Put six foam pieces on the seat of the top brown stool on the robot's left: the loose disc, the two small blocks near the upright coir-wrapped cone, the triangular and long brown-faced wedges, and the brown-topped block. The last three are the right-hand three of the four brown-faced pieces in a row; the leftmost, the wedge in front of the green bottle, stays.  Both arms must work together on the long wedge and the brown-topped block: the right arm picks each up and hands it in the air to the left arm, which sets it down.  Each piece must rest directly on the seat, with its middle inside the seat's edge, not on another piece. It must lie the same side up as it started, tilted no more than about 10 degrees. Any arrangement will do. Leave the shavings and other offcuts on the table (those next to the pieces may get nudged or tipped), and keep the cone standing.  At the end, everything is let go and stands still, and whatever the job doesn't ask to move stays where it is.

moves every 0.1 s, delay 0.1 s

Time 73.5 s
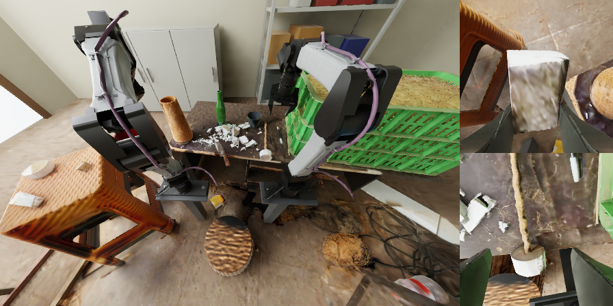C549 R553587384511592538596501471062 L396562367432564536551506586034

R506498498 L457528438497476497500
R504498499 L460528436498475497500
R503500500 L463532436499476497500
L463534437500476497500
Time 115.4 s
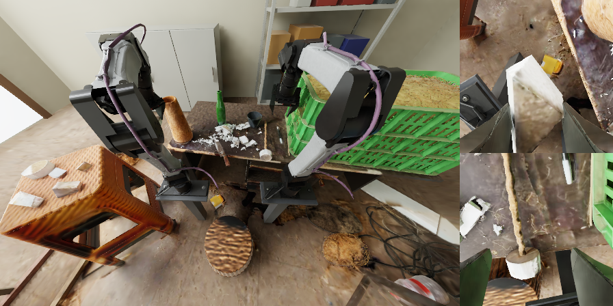C549 R555587384513591540596500470063 L414579366461591517551506586038

L421491481499480506500
L420494481500481506500
L420496481501481505500
L421502481501482505500
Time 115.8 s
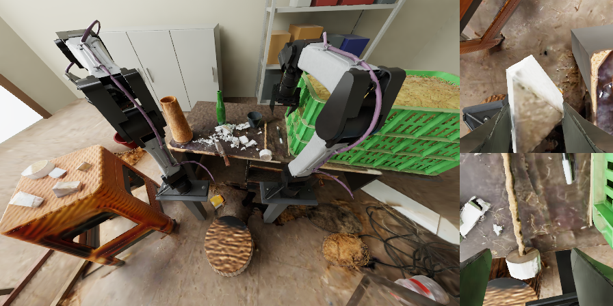C549 R555587384513591540596500470063 L386576359453588505524507597038

L421506483502483505500
L423513481502484505500
L424517480503484505500
L427523476503484505500
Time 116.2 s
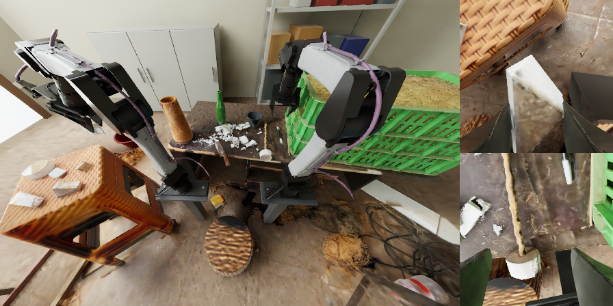C549 R555587384513591540596500470063 L358578352447585496501505600038

L429528474503484505500
L442536476502487504500
L454541479502489503500
L476541488501493500500
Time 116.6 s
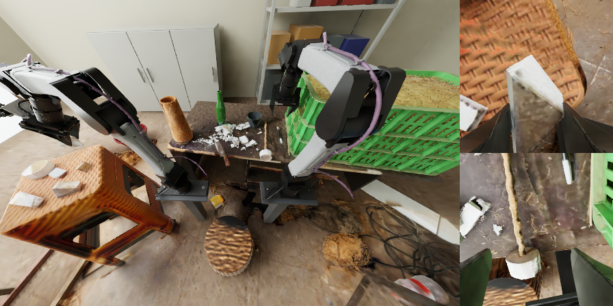C549 R555587384513591540596500470063 L334587343441580490483501599038

L494545493500496497500
L503541498499498495500
L505533499499498496500
L504523500500498497500
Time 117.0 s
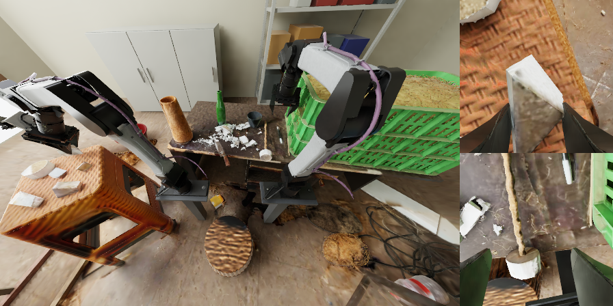C549 R555587384513591540596500470063 L329596341441580488480500598038

L504519500500499497500
L504515500500499497500
L504514500500499497500
L504514500500499497500
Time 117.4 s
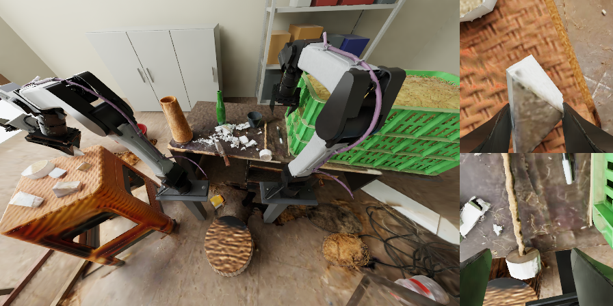C549 R555587384513591540596500470063 L329597341441580488480500598038

L504514500500499497500
L504514500500499497500
L504514499500499497500
L503512500
L502509500
L501507500
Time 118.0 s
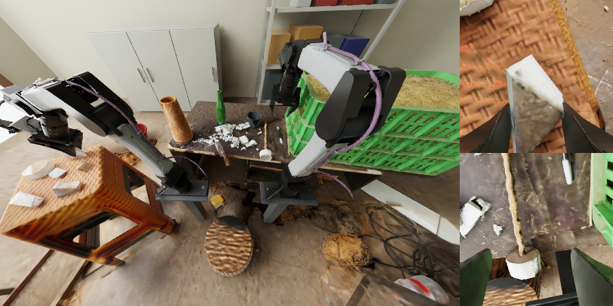C549 R555587384513591540596500470063 L330599341442581488480500598038

L501507500
L501507500
L501507500
L501507500
L501507500
L501507500
L501505500
L500503500
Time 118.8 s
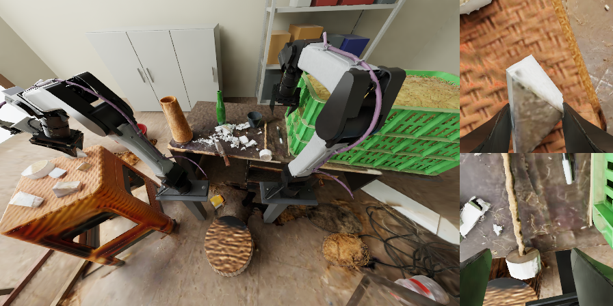C549 R555587384513591540596500470063 L330600341442581488479500598038

L500503500
L500503500
L500503500
L501503500
L500503500
L500503500
L501503500500500499526
L500503500500500499526
L501502500500500500515
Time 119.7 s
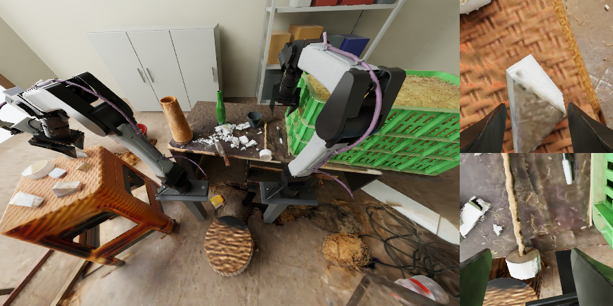C549 R555587384513591540596500470063 L330600341443581488479500598056

hold
L500498500
L500496500
L498480501
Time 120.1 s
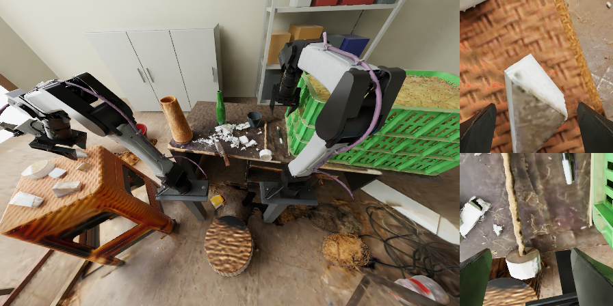C549 R555587384513591540596500470063 L330602341444582487479501598064

L495465501500500503500
L493454502501500505500
L491449503502500507500
L494454502501500506500
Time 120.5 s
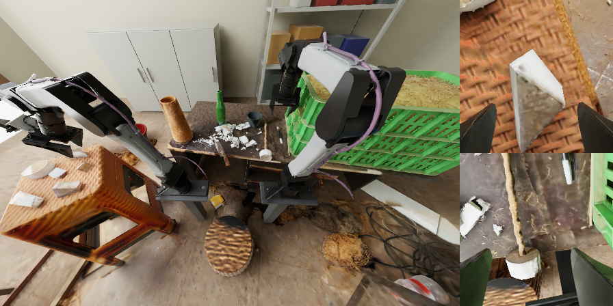C549 R555587384513591540596500470063 L331595341445582487479501598064

L495459501501500505500
L498459498500500504500
L500456495500500505500
L505444485499500509523
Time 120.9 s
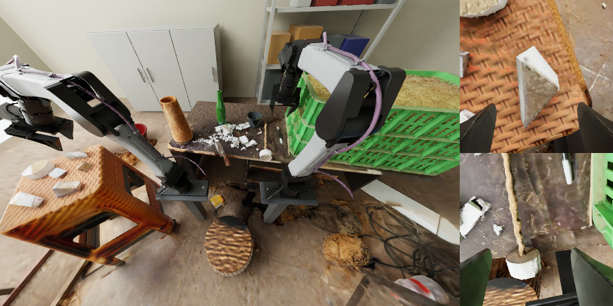C549 R555587384513591540596500470063 L331587341444582487479501598064

L511435476498500512523
L517430467497500514513
L521420463496501517500
L520423466497501518500
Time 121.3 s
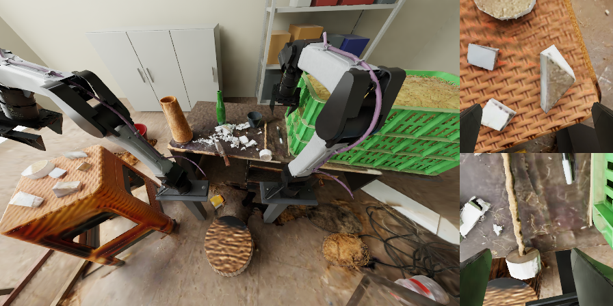C549 R555587384513591540596500470063 L333574334441579485477501597086

L517434472497502516500
L513456483497502511500
L509470492497503507500
L508477498498503506500
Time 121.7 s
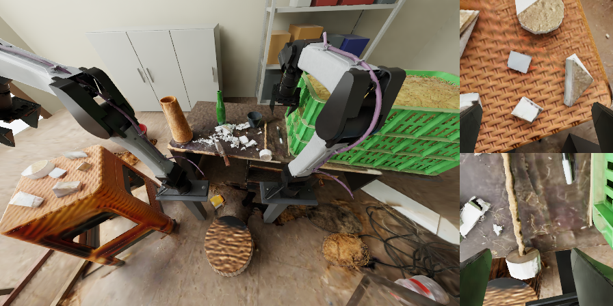C549 R555587384513591540596500470063 L336561326433572484476500597086

L507477498499502506500
L507477498499502506500
L507477499499502506500
L507477499500502506500
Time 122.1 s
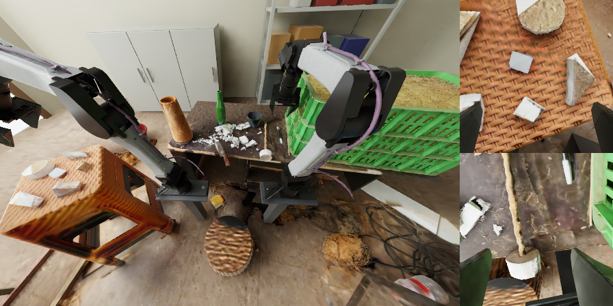C549 R555587384513591540596500470063 L336561325433572483477501597086

L507477498500501506500
L507477499500501506500
L507477498500501506500
L507477498500501506500
L507477498500501506500
L507477498500501506500
L507477498500501506500
L507478499500501506500
L506482499500501505500
L504490499
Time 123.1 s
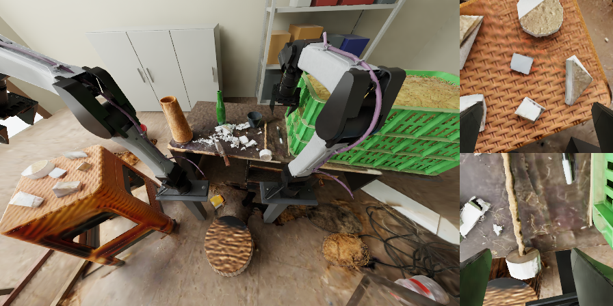C549 R555587384513591540596500470063 L337557325430569484478500598086

L501497500
hold
hold
hold
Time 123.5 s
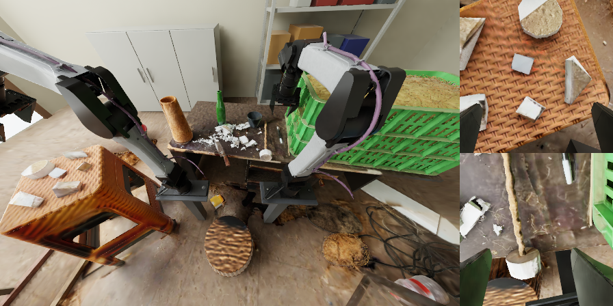C549 R555587384513591540596500470063 L337555325429568484478500598086

hold
hold
hold
hold
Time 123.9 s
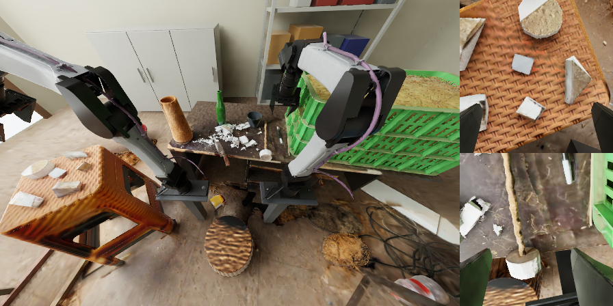C549 R555587384513591540596500470063 L337555325429568484478500598086

hold
hold
hold
hold
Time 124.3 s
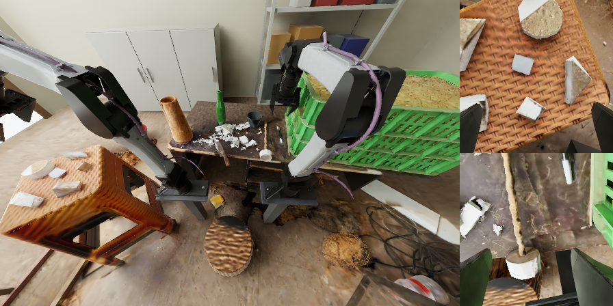C549 R555587384513591540596500470063 L337555325429568484478500598086

hold
hold
hold
hold
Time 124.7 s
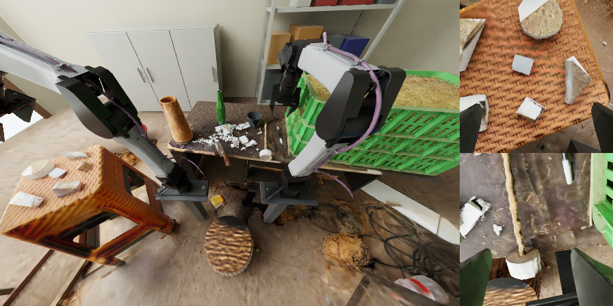C549 R555587384513591540596500470063 L337555325428568484478500598086

done
